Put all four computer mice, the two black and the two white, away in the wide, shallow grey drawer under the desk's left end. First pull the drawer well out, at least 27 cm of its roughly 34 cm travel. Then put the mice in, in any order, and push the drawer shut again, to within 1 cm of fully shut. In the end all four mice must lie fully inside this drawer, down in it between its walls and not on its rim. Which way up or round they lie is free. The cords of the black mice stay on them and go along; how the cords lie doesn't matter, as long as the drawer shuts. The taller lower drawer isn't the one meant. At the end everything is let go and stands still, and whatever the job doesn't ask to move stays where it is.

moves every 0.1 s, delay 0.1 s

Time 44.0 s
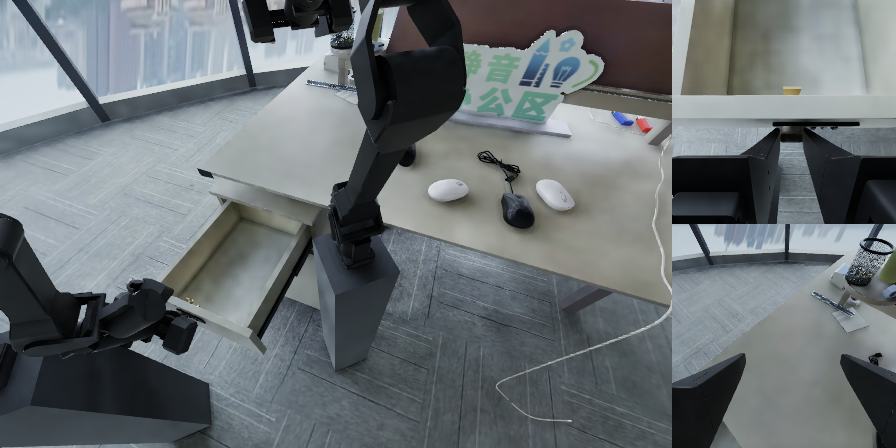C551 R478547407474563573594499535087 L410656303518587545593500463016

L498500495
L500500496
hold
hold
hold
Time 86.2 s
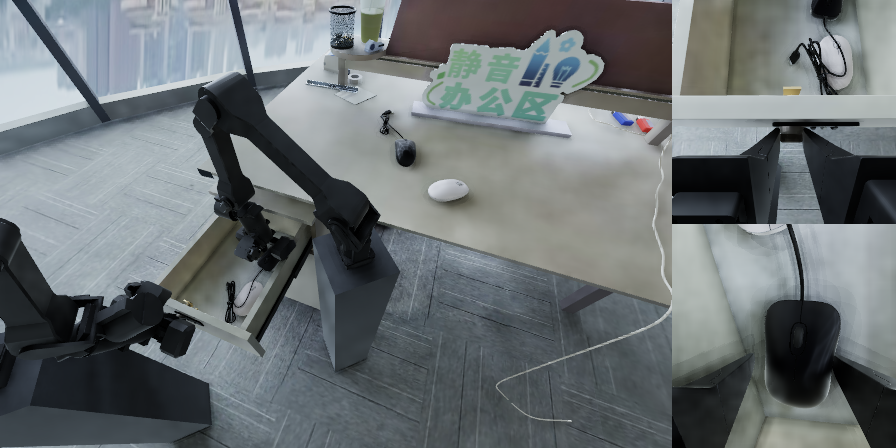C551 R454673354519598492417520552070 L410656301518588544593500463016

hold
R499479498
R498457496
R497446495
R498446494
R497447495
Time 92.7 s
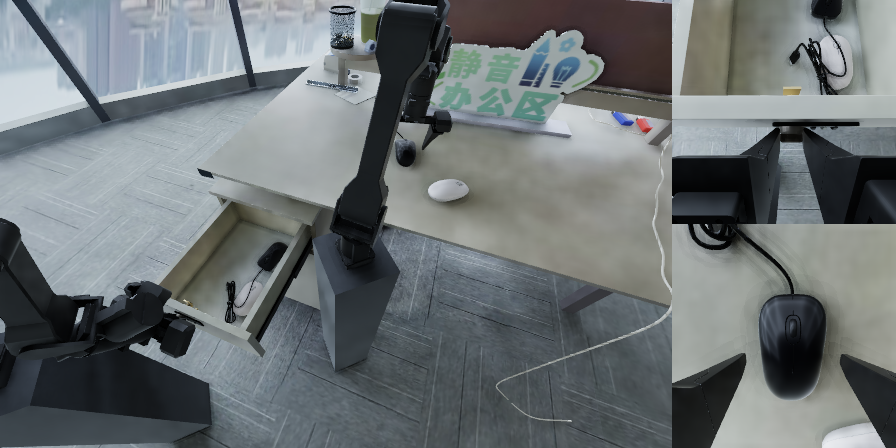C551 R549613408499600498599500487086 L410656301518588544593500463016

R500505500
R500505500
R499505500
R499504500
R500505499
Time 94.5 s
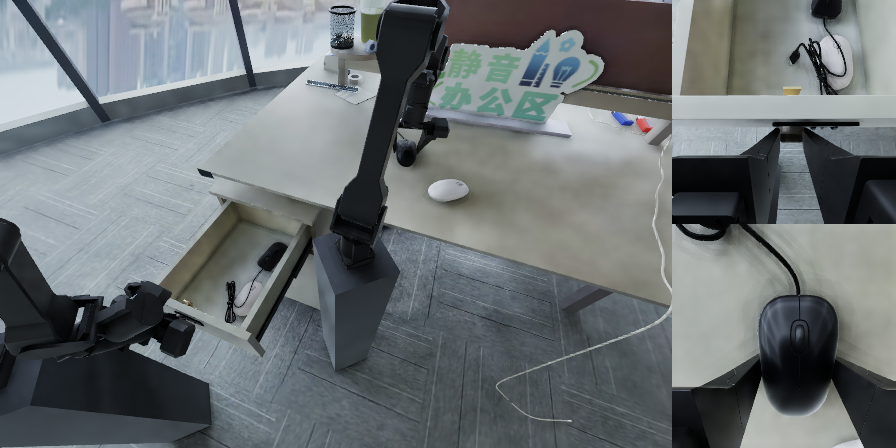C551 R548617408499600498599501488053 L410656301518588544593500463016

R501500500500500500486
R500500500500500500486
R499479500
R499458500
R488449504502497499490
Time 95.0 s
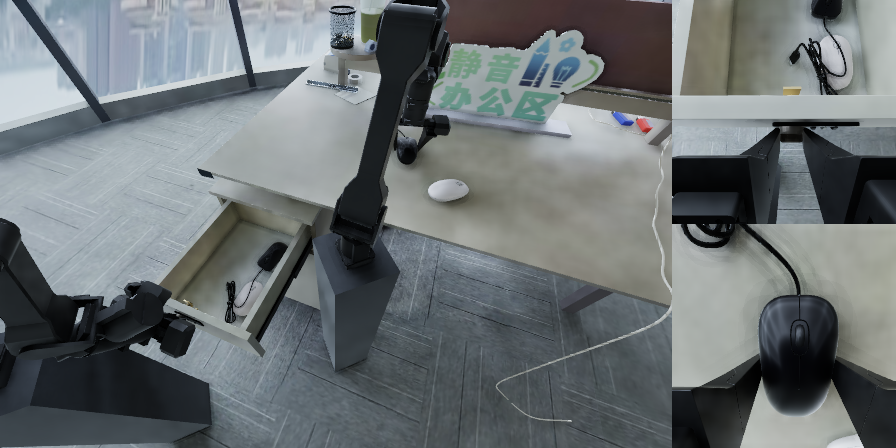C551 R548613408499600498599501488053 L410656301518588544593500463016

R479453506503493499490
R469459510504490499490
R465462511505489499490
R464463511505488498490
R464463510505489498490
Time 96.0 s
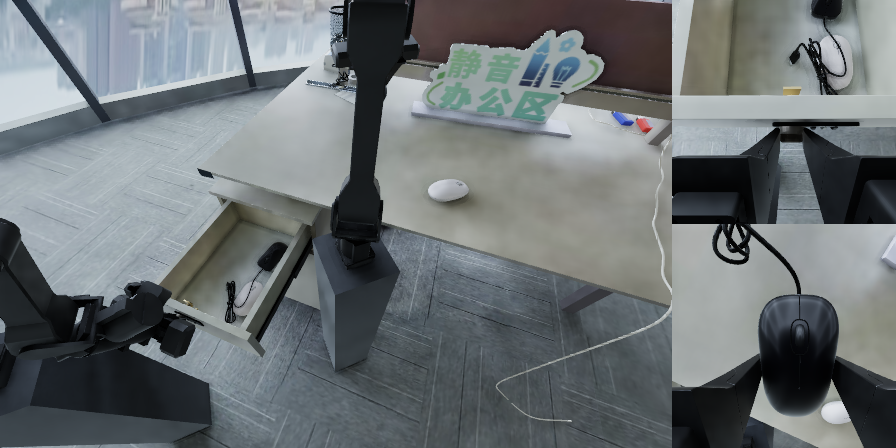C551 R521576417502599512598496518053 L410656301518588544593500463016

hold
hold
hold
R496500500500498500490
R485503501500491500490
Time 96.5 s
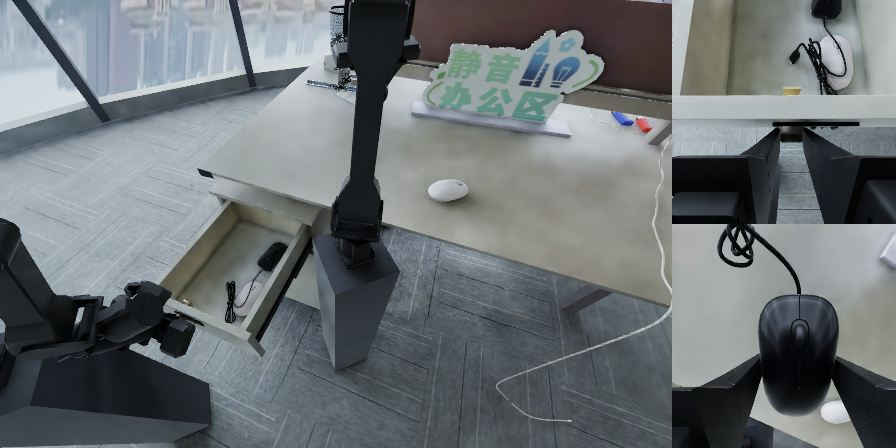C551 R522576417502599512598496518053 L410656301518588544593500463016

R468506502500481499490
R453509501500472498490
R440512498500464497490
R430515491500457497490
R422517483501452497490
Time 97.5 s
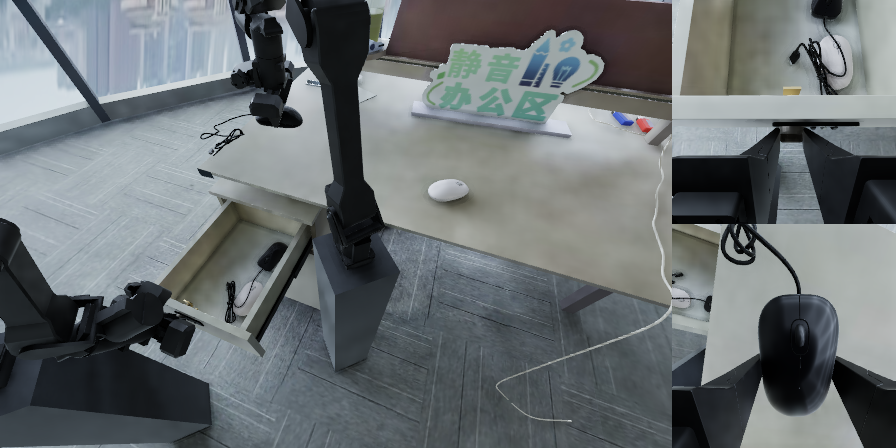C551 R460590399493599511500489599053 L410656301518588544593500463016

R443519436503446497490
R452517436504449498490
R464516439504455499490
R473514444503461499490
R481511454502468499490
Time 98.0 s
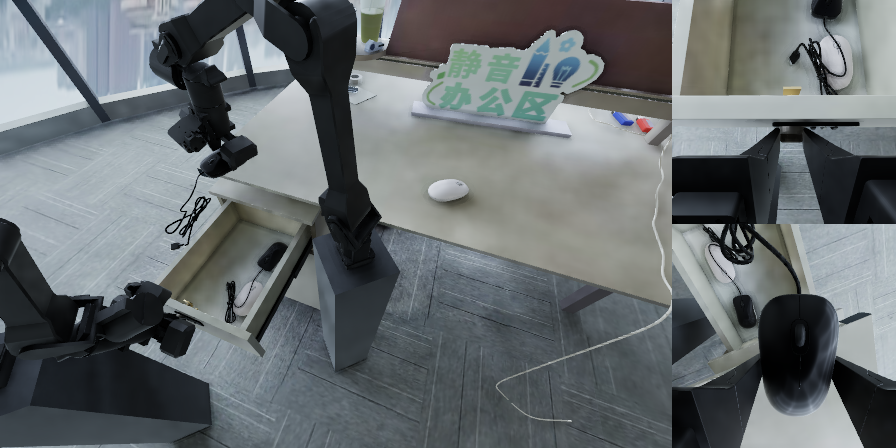C551 R436599368488599507423486562053 L410656301518588544593500463016

R488508465502476499490
R494505479501486500490
R498502492501495500490
hold
hold
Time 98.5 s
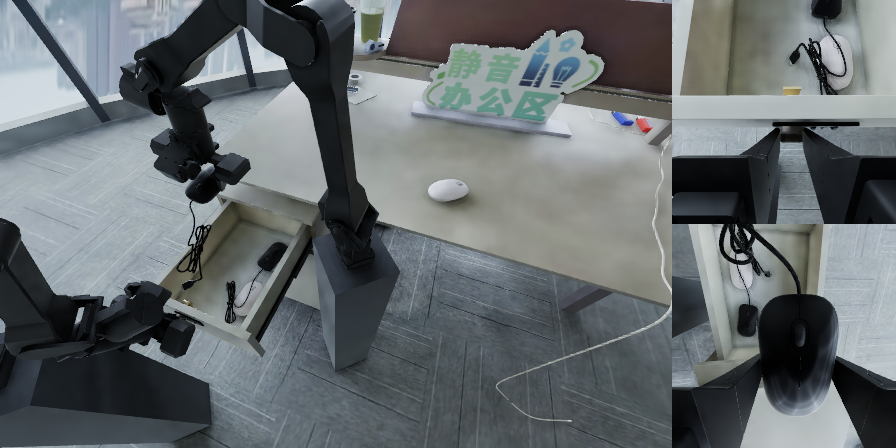C551 R432602356486599505408485537053 L410656301518588544593500463016

hold
hold
hold
R499503501
R495513503
R488526507
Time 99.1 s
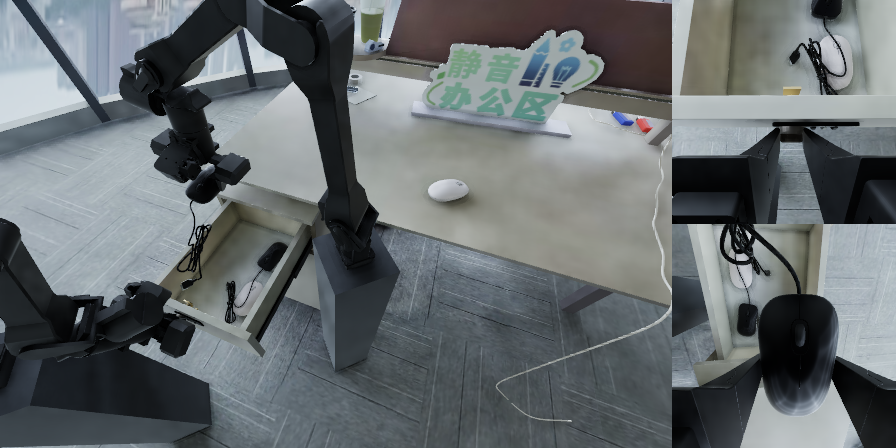C551 R431603357486599505408485537053 L410656301518588544593500463016

R485539510
R483550511
R484558510
R487565509
R492568509
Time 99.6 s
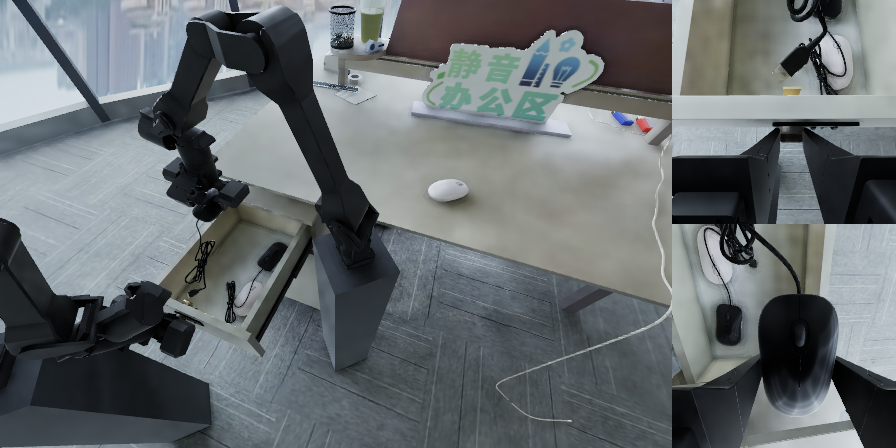C551 R425626361487599505408486538053 L410656301518588544593500463016

R498569507
R503567503
R507562501
R509554500
R511545497
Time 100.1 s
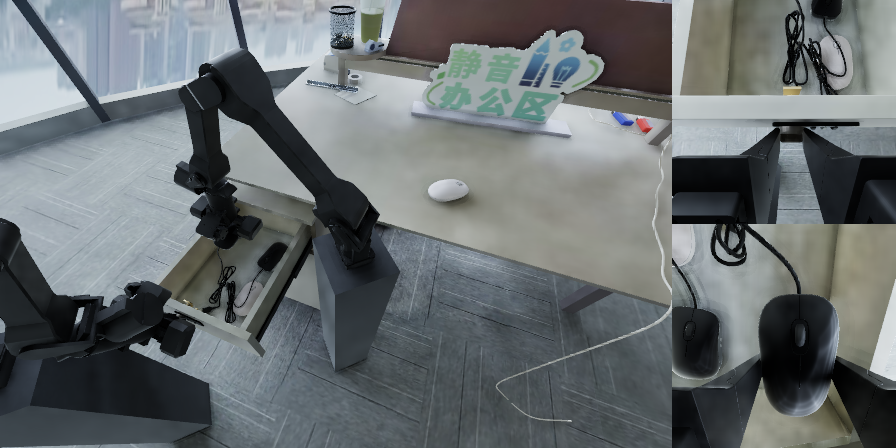C551 R426658363487599505408486538053 L410656301518588544593500463016

R509532497
R506519498
R503508500
hold
hold
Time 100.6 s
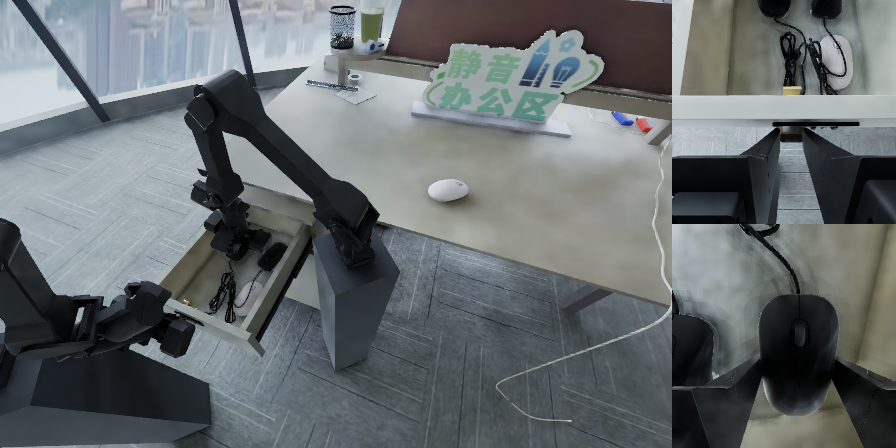C551 R429670362486599505408485538053 L410656301518588544593500463016

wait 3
R500501501
R500503502
R500504503
R501504502
R501504502
R500504502
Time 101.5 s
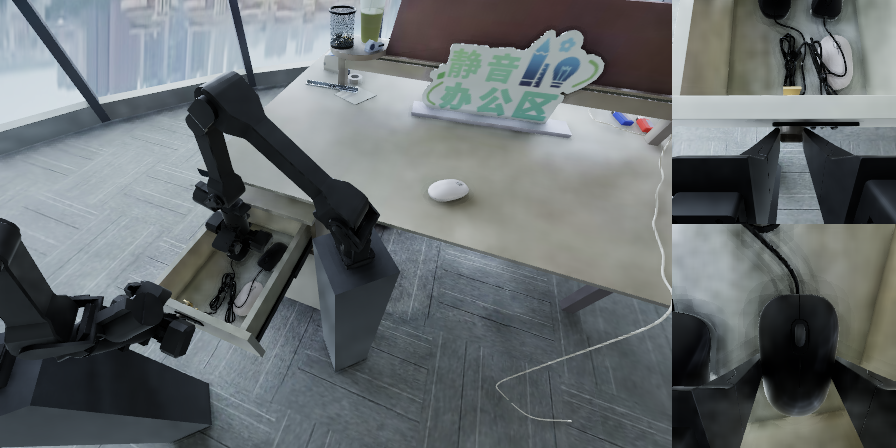C551 R429671363487599505408486537053 L410656301518588544593500463016

R500504503
R500504503
R500504502
R501504502
R501504503
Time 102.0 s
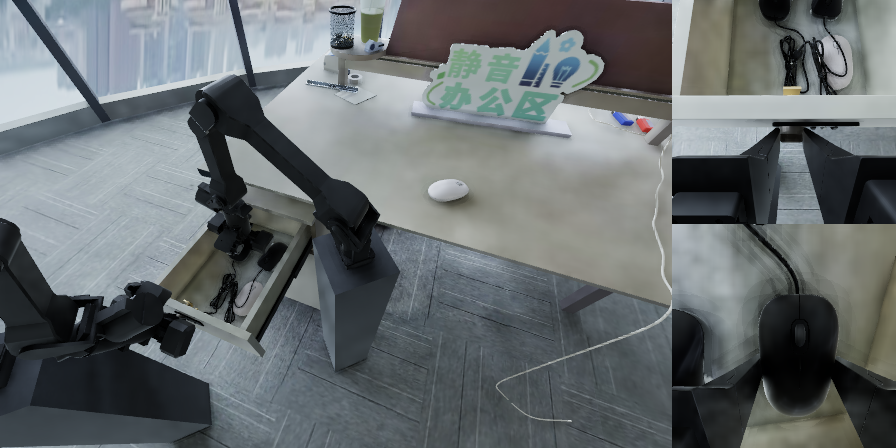C551 R430673364486599505408486537053 L410656301518588544593500463016

R500500500
R500500500
hold
hold
R500501501500500500518
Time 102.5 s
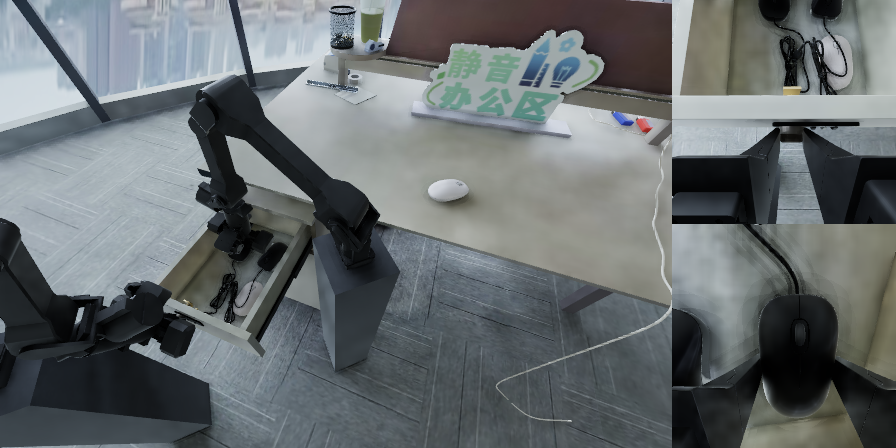C551 R430673364486599505408485537053 L410656301518588544593500463016

R500501501500500500518
R501501500500500500515
hold
hold
hold
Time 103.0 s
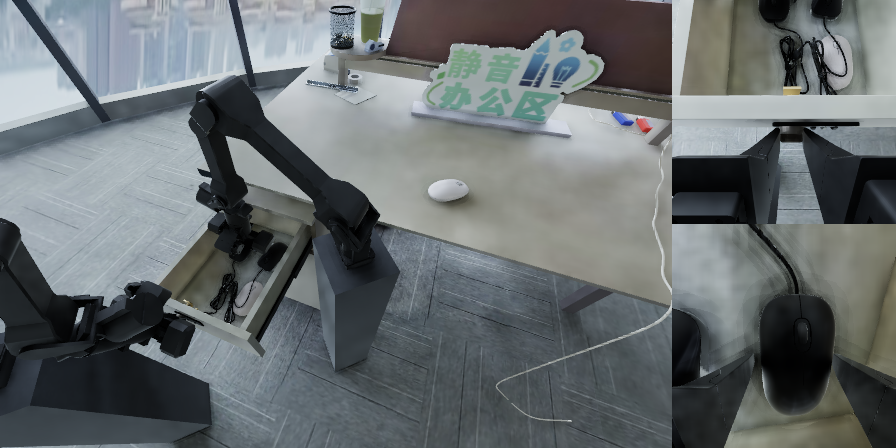C551 R430674364486599505408485537071 L410656301518588544593500463016

hold
R500479498
R501457495
R499446494
R500447493
R500447494
R500447494
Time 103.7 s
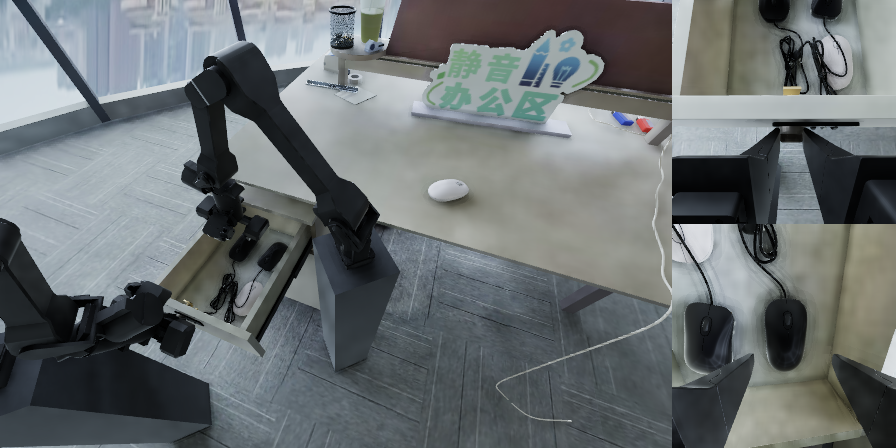C551 R430652362486599505408485537071 L410656301518588544593500463016

R503447496
R506446500
R510448506500500500507
R514449510500500500507
R518452514500500501508
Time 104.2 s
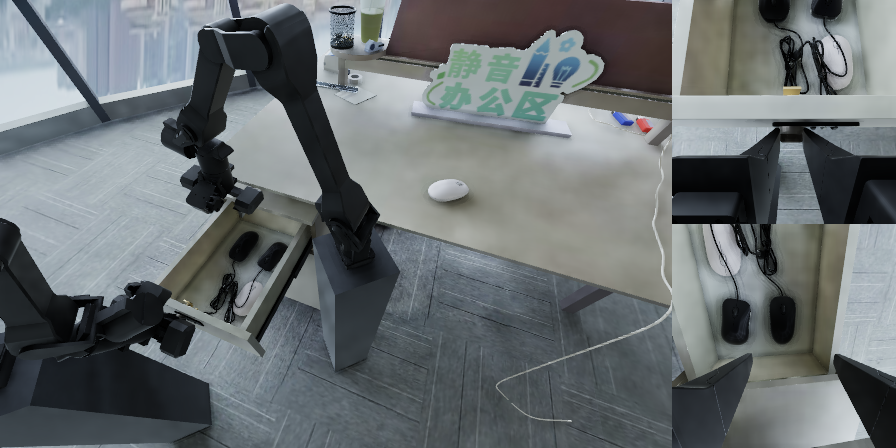C551 R433626362487599505408486538076 L410656301518588544593500463016

R520453516
R520453518500500501507
R520454517500499500505
R512472510
R503490504
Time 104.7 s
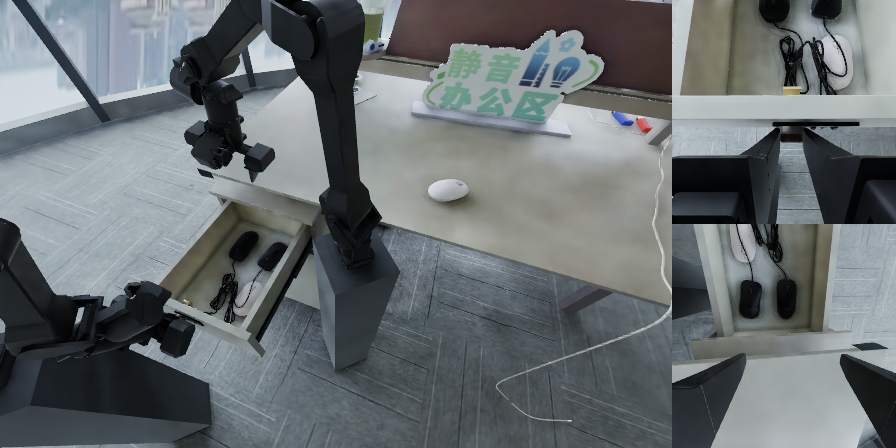C551 R442604371486599505408486537086 L410656301518588544593500463016

hold
hold
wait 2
R500500500500501500500
R503500504500505500500
R507500509499509500500
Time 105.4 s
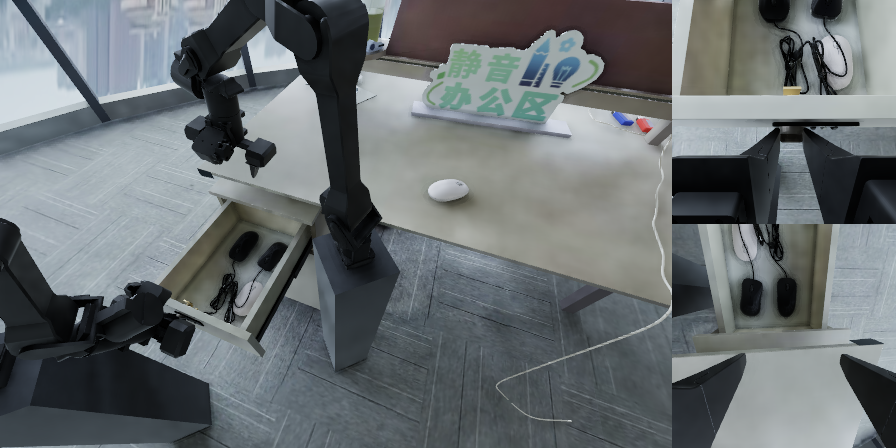C551 R442603371486599505409485538086 L410656301518588544593500463016

R512500514499514500500
R516500518499518500500
R520500521498522500500
R525500523498526501500
R529500525498529501500
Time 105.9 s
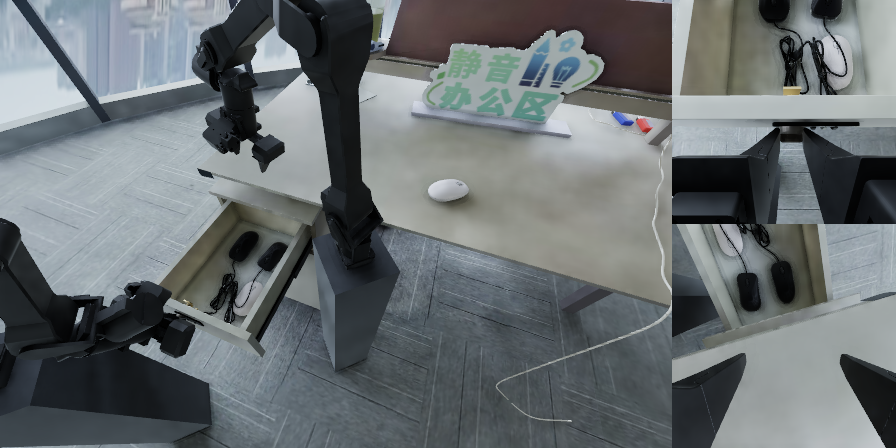C551 R450603379488599507424486563086 L410656301518588544593500463016

R533500526497532501500
R537501528497535501500
R541501527497538501500
R546500526497541501500
R550500523497543501500
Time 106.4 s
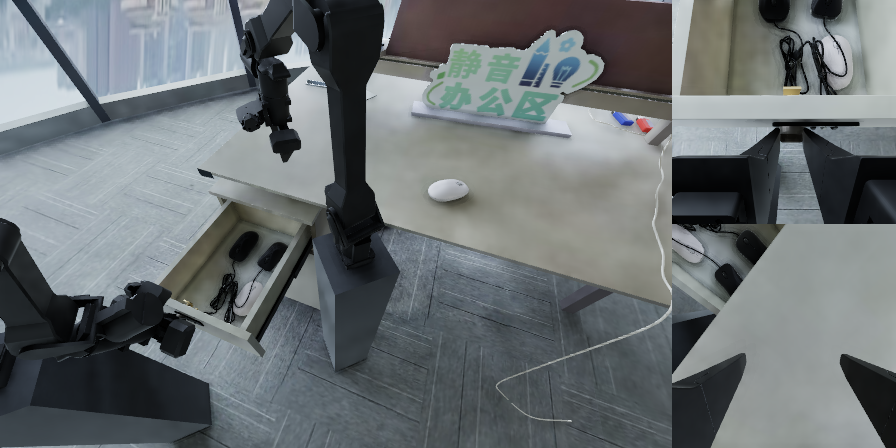C551 R467603392491599509473489596086 L410656301518588544593500463016

R552500521498544502500
R555501517498545502500
R558501514498547502500
R560500510498547502500
R561500505498548502500
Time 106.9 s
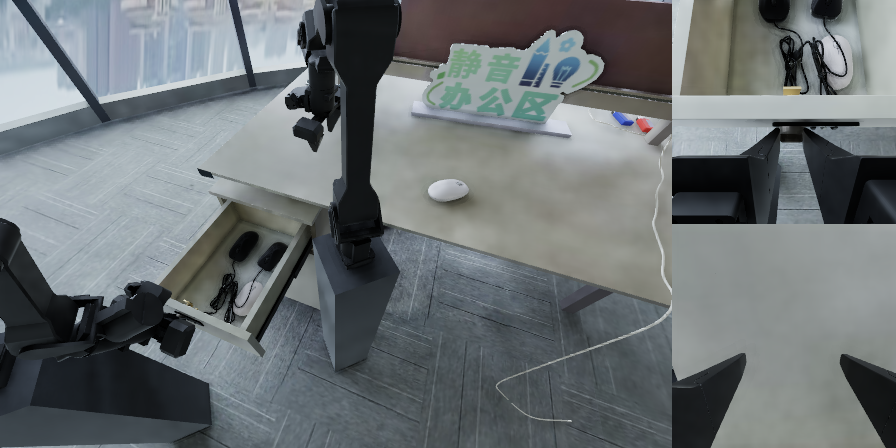C551 R494604401497599511550492586086 L410656301518588544593500463016

R561500500498548502500
R560500496499548502500
R559500492500548502500
R557501487499548502500
R554500483499546502500
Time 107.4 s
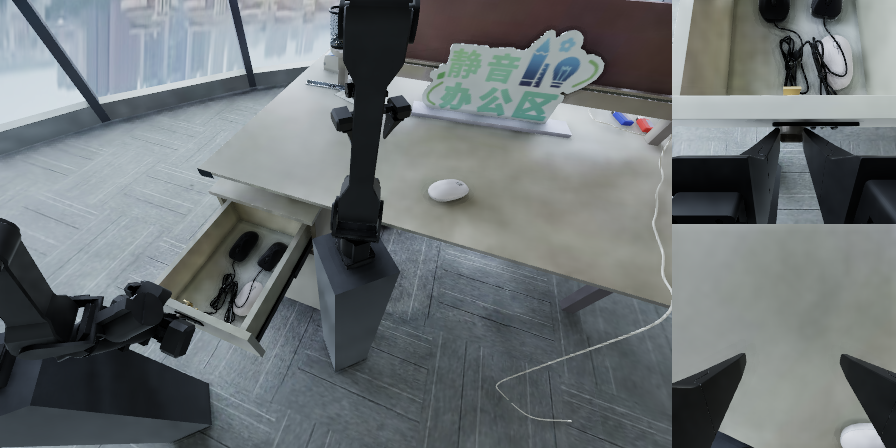C551 R523604400503600509598496520086 L410656301518588544593500463016

R552500480500545502500
R549500478500543502500
R545500476500542502500
R540500475500540501500
R536501474500537501500
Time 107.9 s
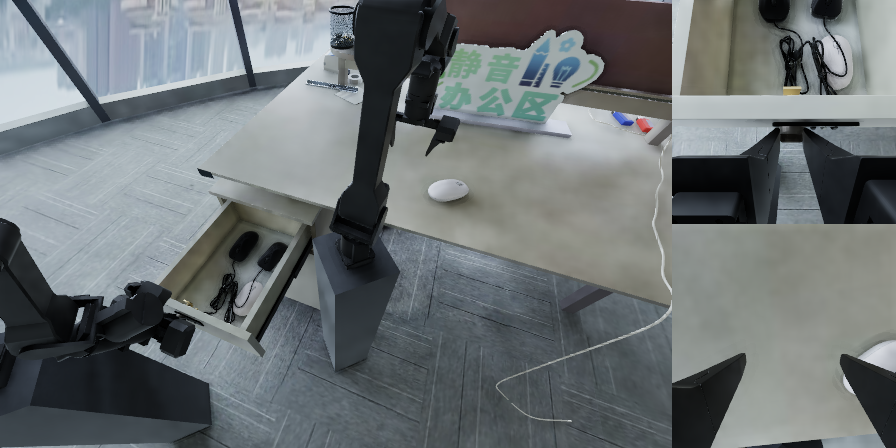C551 R548604390506600505585498447086 L410656301518588544593500463016

R532500474501534501500
R528500474500531501500
R524500476500528500500
R520500479500524500500
R516500482501520500500
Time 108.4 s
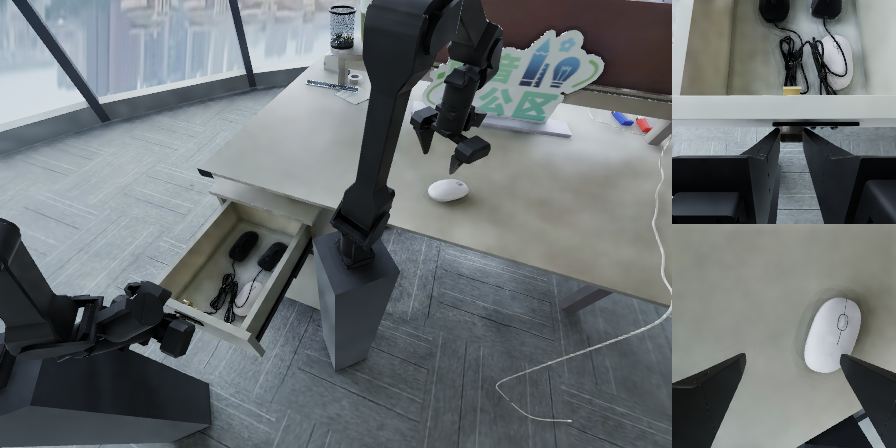C551 R563604378507600501544498410086 L410656301518588544593500463016

R512500485500516501500
R508500489500511501500
R505499494500506500500
R501500498
hold
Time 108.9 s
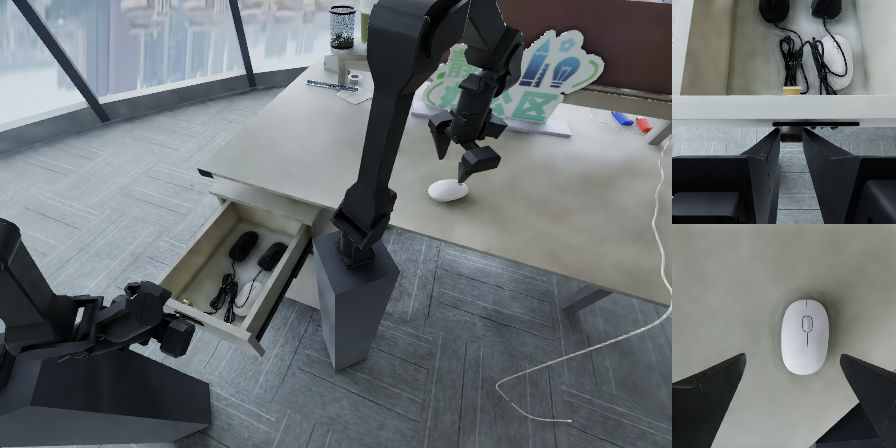C551 R568604373507600500524498403086 L410656301518588544593500463016

hold
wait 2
R501503497
R502506495
R503508493
R503508494
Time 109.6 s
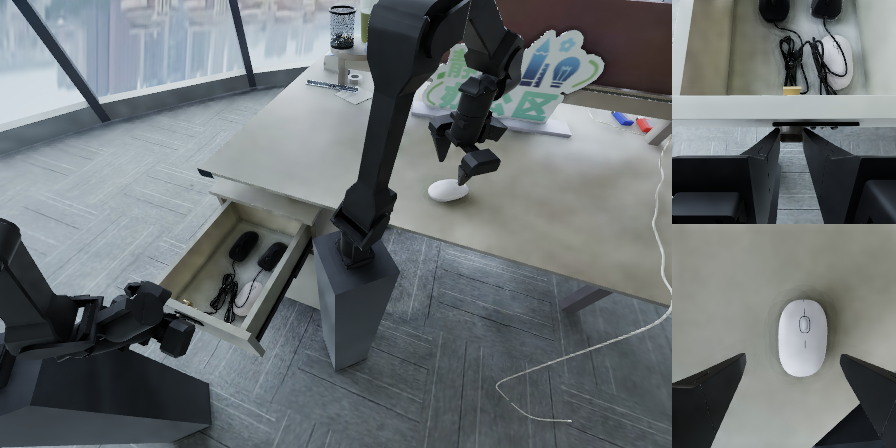C551 R568605371507600500524498403086 L410656301518588544593500463016

R503508494500499500500
R502508495
R502508495
R502505496
R501506498
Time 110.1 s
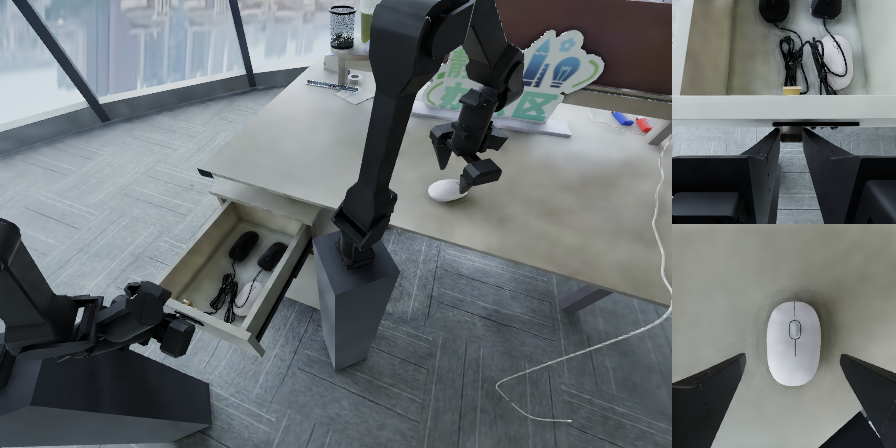C551 R569609369507600500524498403086 L410656301518588544593500463016

R500506500
R500507501
R501506500
R501505500
R500505500
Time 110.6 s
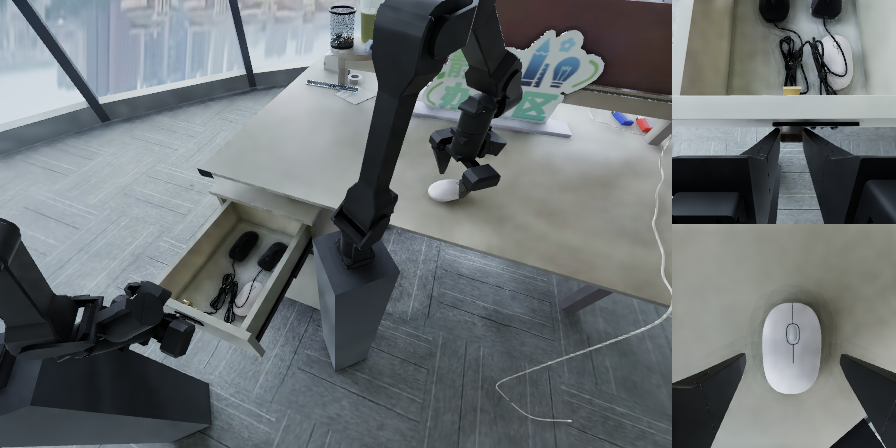C551 R570612368507600500524498403086 L410656301518588544593500463016

R500505500
R500505500
R500505500
R500505500
R500505500
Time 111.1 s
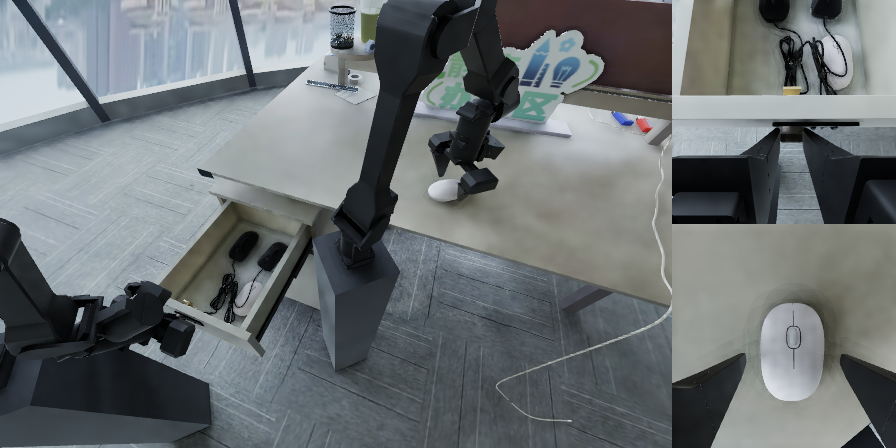C551 R570614368507600500524498403086 L410656301518588544593500463016

R501505500
R501504500
R500504500
R500504500
R500503500
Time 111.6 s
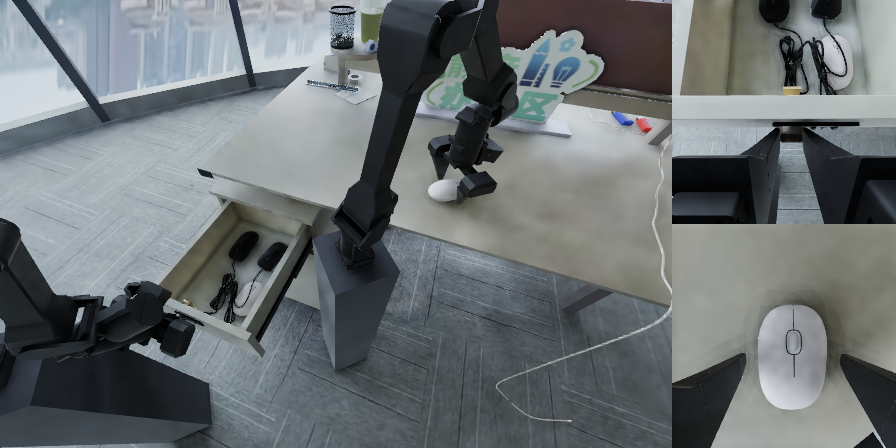C551 R570616368507600500524498403086 L410656301518588544593500463016

hold
hold
hold
R500500500500500500460
R500500500500500500460
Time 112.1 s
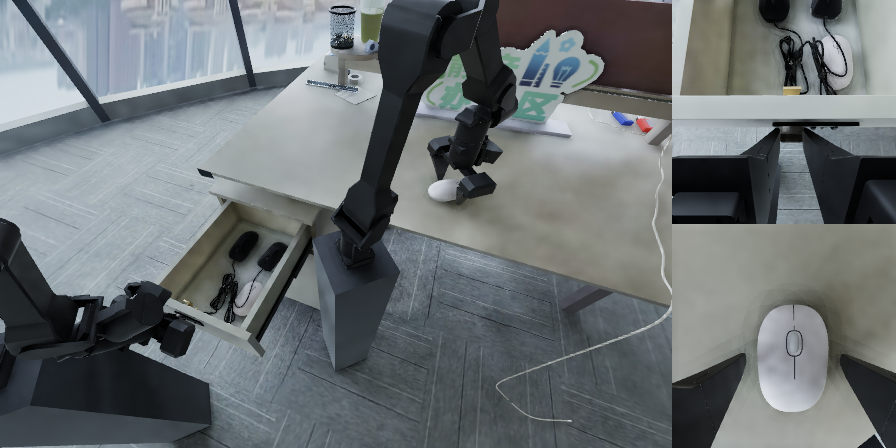C551 R570617368507600500524498403078 L410656301518588544593500463016

R500500500500499500468
R500500500500499500485
R500499500501500500486
R500500500500500500486
hold
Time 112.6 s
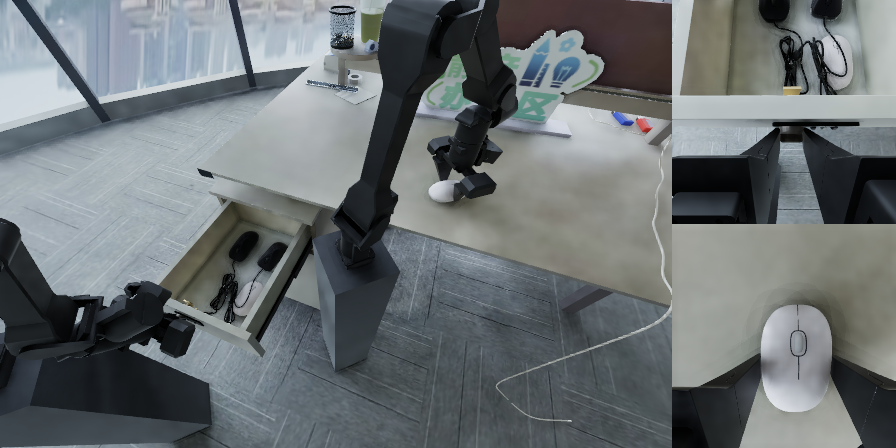C551 R570617368507600500525499403054 L410656301518588544593500463016

R498478500
R495456501
R488448509501495500490
R481454516500490501490
R477458525500487500490
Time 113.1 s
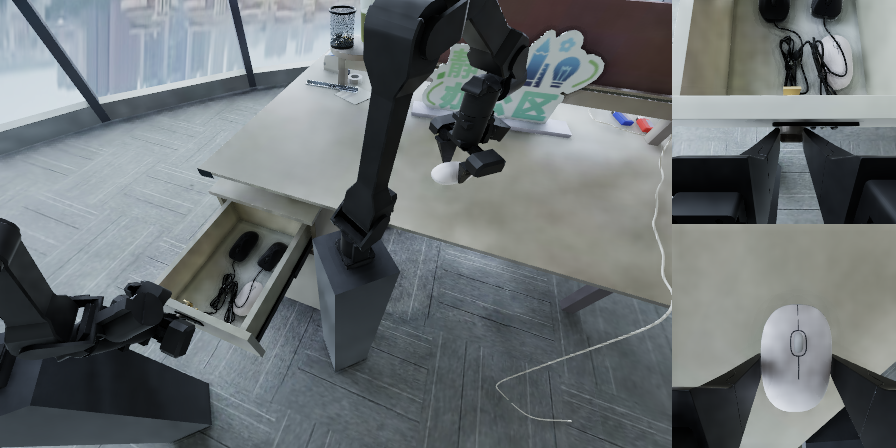C551 R567601371507600500529498404054 L410656301518588544593500463016

R474460528500485500490
R484477517500491500490
R495492505500497500490
hold
hold
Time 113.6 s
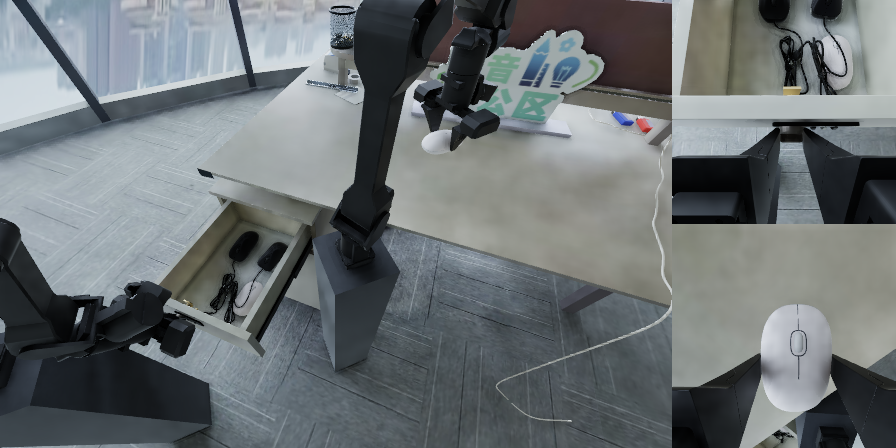C551 R560589379506600502543499410054 L410656301518588544593500463016

R498501502500499500490
R495502505500495500490
R490502511500490500490
R484503516500485500490
R478505521500480500490
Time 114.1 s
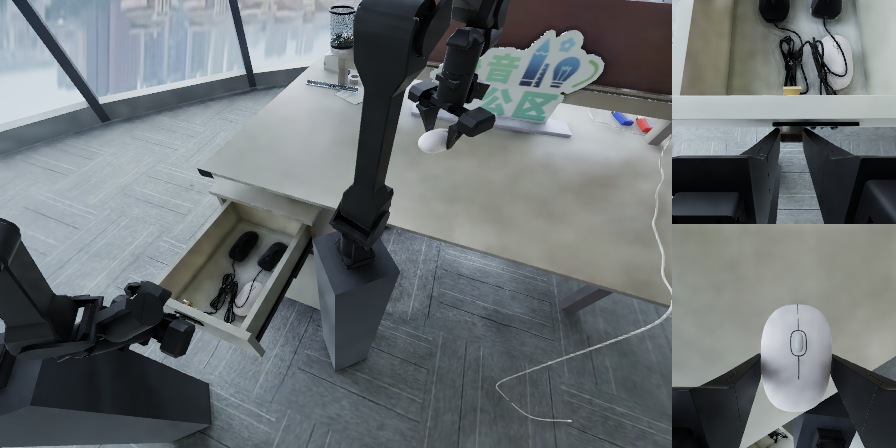C551 R557590382507600502552499414054 L410656301518588544593500463016

R472506524500475499490
R465507527500471499490
R458507528500468499490
R451508528500464499490
R445509527501461499490
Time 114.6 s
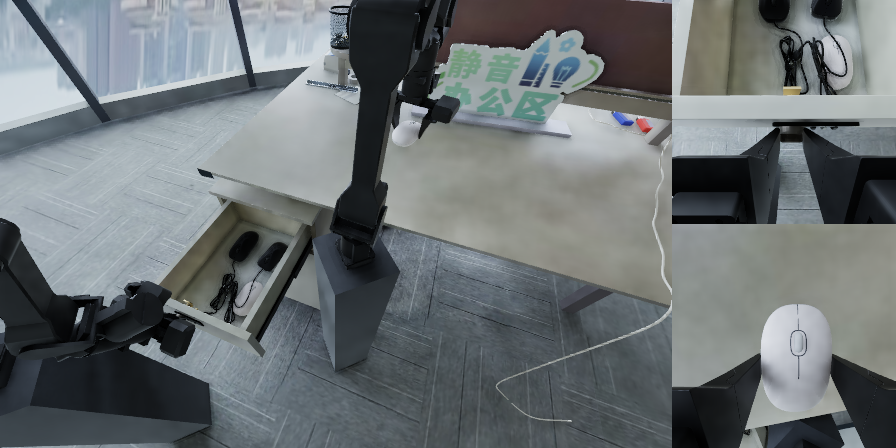C551 R540593394506600506585498448054 L410656301518588544593500463016

R438510523500458499490
R433510519500456499490
R428510513501454499490
R424511507502453499490
R421511500502452499490
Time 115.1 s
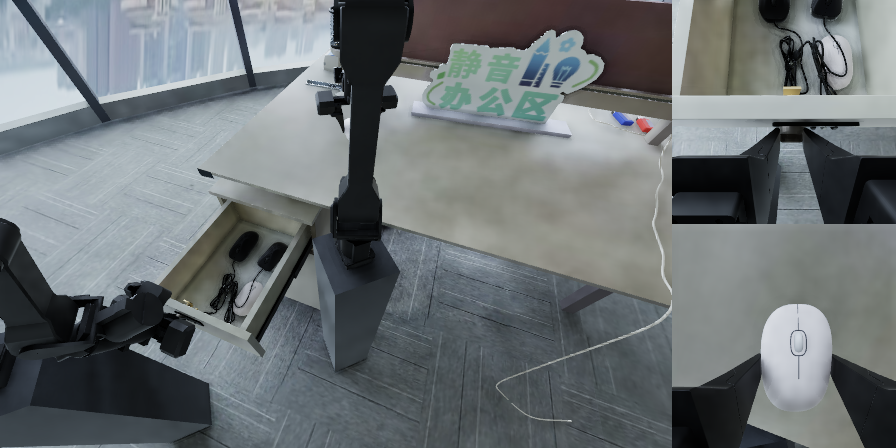C551 R507598404501600510598497521054 L410656301518588544593500463016

R420511492502451498490
R420511482502450498490
R421511474502450498490
R423512466502450499490
R428510460502451499490
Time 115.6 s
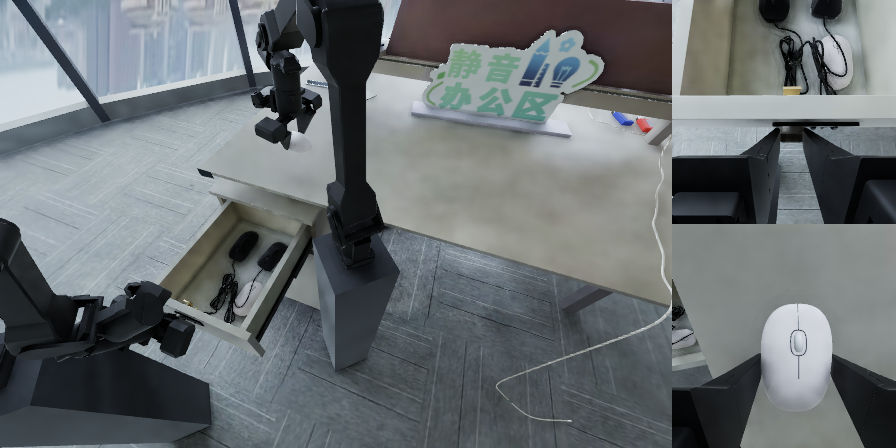C551 R468603396494599510547494588054 L410656301518588544593500463016

R434511453502452499490
R440510448503454500490
R446510444503455500490
R453509442503457500490
R461509442503460500490
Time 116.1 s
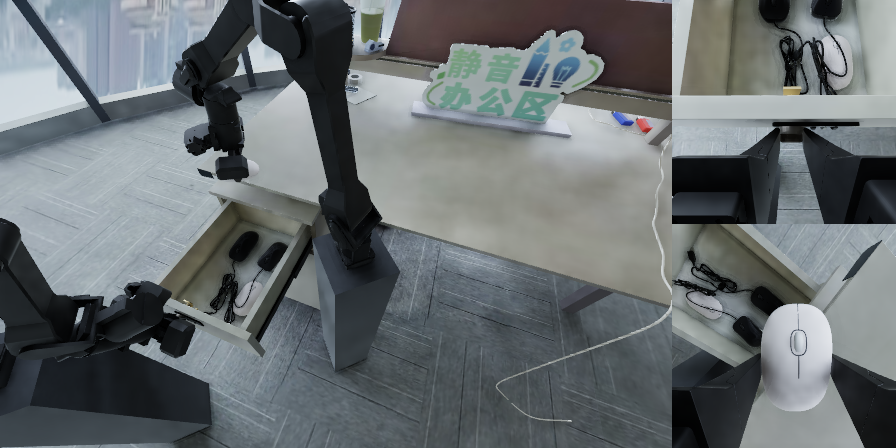C551 R438608371487599506467490594054 L410656301518588544593500463016

R468508443503463501490
R474508446502466500490
R480507450502469501490
R485506455502473501490
R489505462502478501490
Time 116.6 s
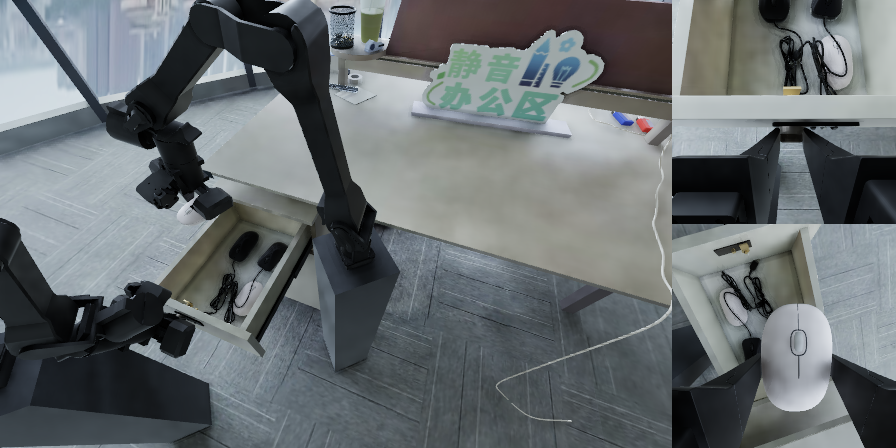C551 R424612344484599500420487558054 L410656301518588544593500463016

R493504469501482500490
R496503478501487500490
R497501487500493500490
R499501496
hold
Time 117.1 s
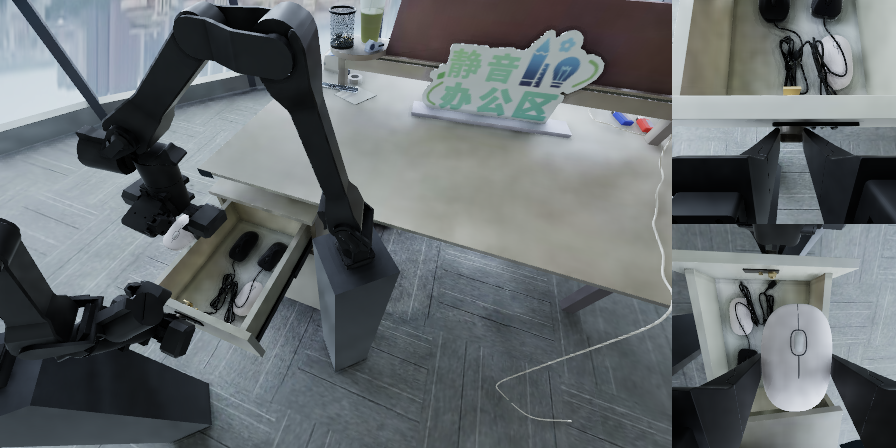C551 R421614333484599498408486537054 L410656301518588544593500463016

hold
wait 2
R498504500
R493515500
R487531500
R483546500
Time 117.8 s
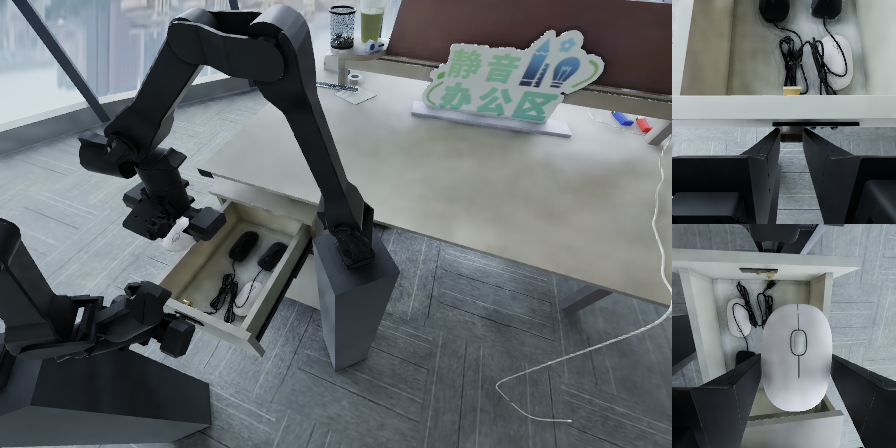C551 R419618333484599497408486537054 L410656301518588544593500463016

R484558499
R487565498
R492569497
R497568497
R502563497
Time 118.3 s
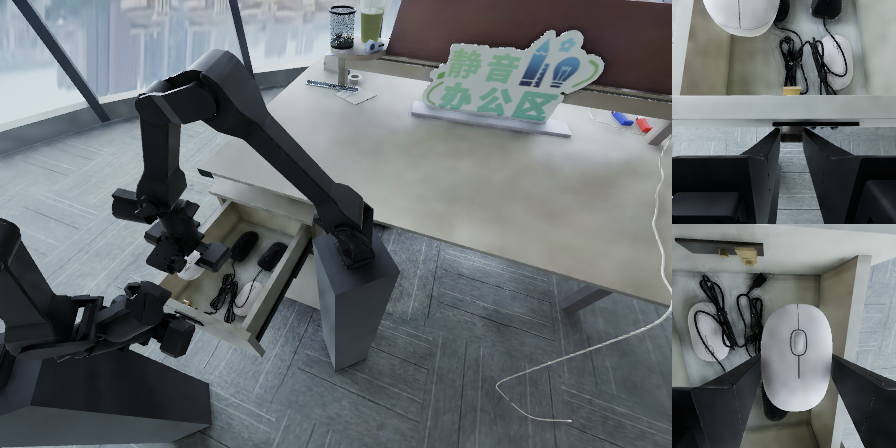C551 R414649332484599497408486537054 L410656301518588544593500463016

R506554497
R508542498
R506526498
R502510499
hold
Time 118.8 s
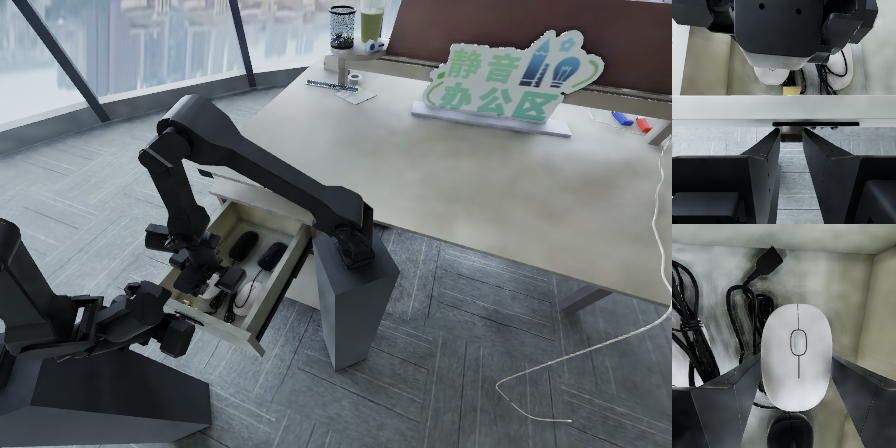C551 R417670331484599497408486537054 L410656301518588544593500463016

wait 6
R501502500
R500503500
R500504499
R501505500
R501505500
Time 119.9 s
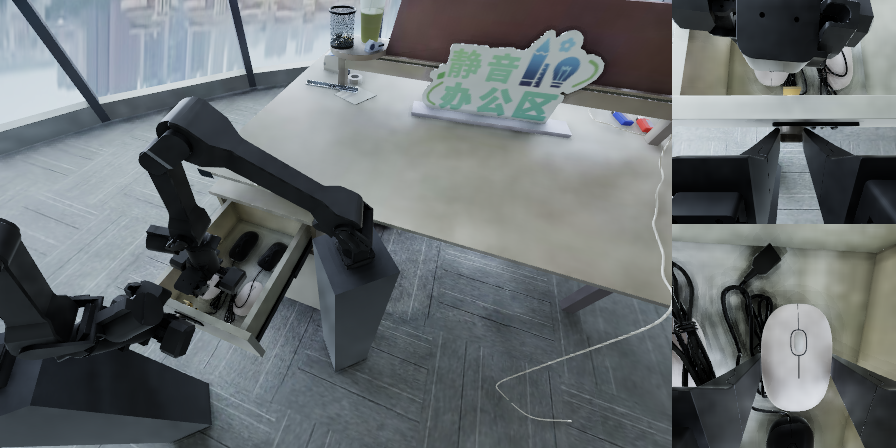C551 R416671331483599497408486537054 L410656301518588544593500463016

R500500500
R500500500
R501502500
R501502500
R502501500500500500517
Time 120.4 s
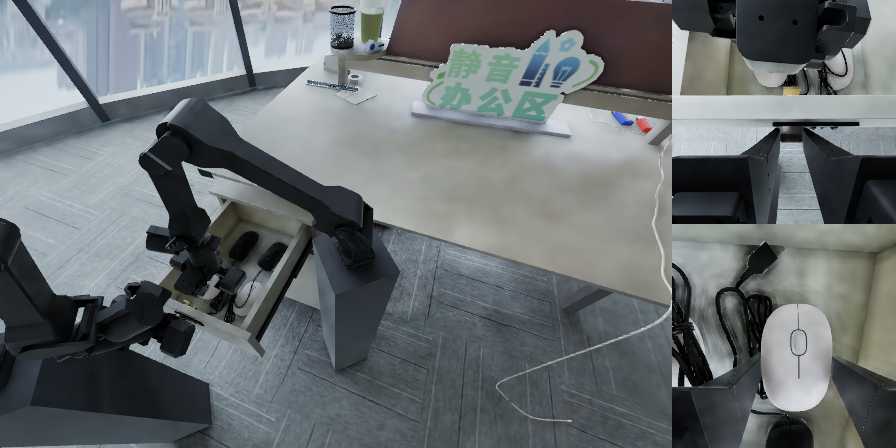C551 R416671331483599497408485537054 L410656301518588544593500463016

R501501499500500500517
R502502499500500500514
hold
hold
hold
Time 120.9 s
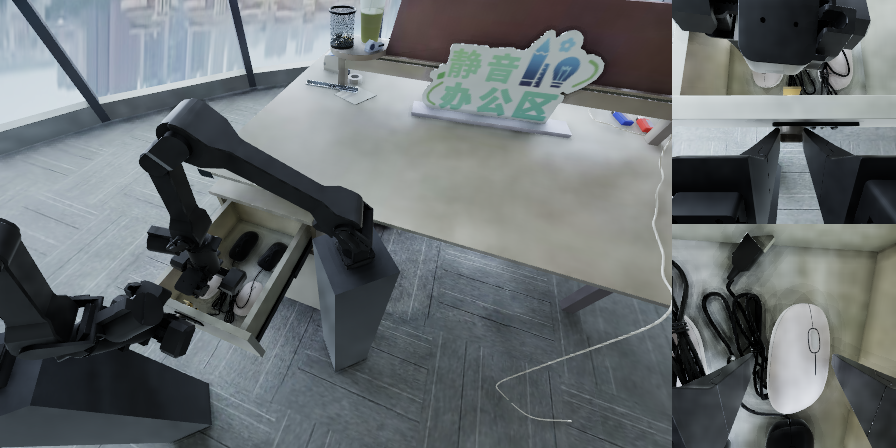C551 R416671331483598498408485537071 L410656301518588544593500463016

hold
R503478500
R506455501
R507443502
R509444504
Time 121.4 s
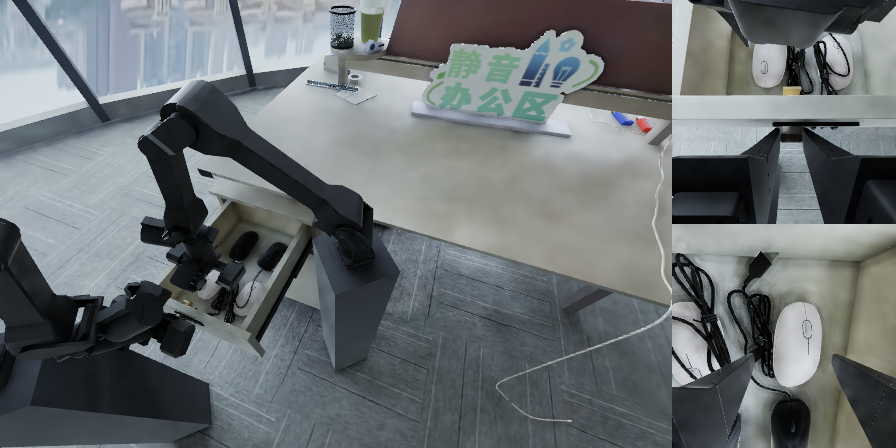C551 R418660331484599497408486537071 L410656301518588544593500463016

R513446509500500500505
R518448513500500500505
R521450516500500501506
R522451517
R523452517500499500505
